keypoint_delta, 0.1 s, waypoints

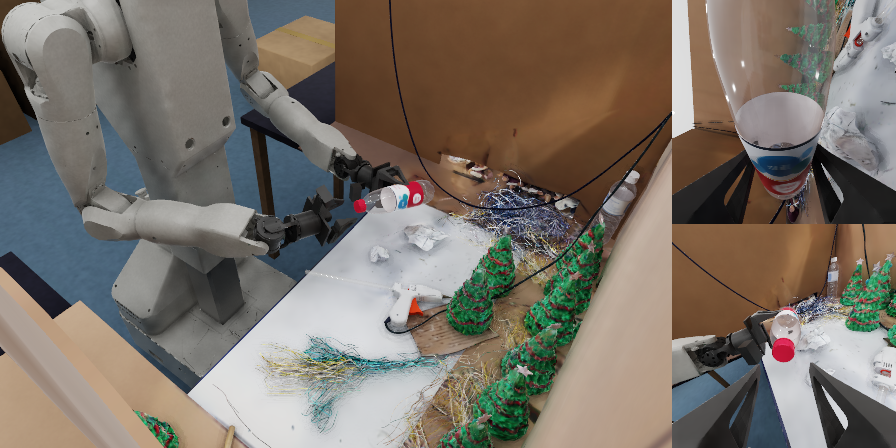R 24 779 846, 82 16 55, 50 25 -83, 58. L 175 807 938, 67 -9 -74, -6 98 -18, 60. Base. Camera 930, 0 70 72, 100 0 0

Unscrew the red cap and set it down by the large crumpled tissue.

R516501517498497503503498495 L499499499504463508499543493
